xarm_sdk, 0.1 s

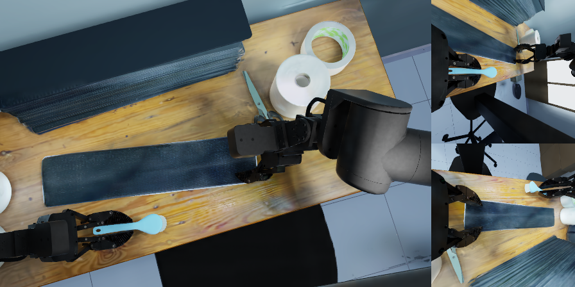R 269 -25 17, 7 48 -88, 99 -14 0, 60. L 198 229 47, -11 -73 -67, -99 15 0, 14. Camera 178 52 875, 15 -4 -99, -28 -96 0
right.set_servo_cartesian([268.9, -25.5, 16.6, 179.8, -28.8, 82.1])
right.set_gripper_position(482)
left.set_servo_cartesian([198.0, 229.3, 46.6, 179.8, -47.9, -98.4])
left.set_gripper_position(113)

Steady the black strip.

right.set_servo_cartesian([267.5, -26.4, 15.2, 180.0, -28.6, 82.0])
right.set_gripper_position(484)
left.set_servo_cartesian([195.2, 228.4, 40.7, 179.9, -49.0, -98.5])
left.set_gripper_position(1)
